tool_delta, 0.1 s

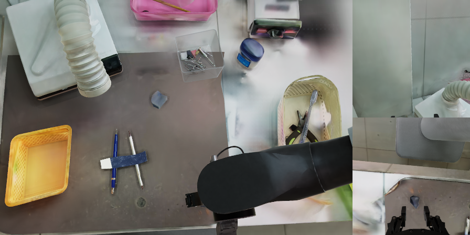R 107 813 54, 0 100 1, -99 0 -15, 33. L -366 617 291, 19 29 94, 98 0 -20, 71. Camera 856, 6 96 26, 100 -6 0

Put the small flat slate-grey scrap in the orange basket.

R499500515500500501501
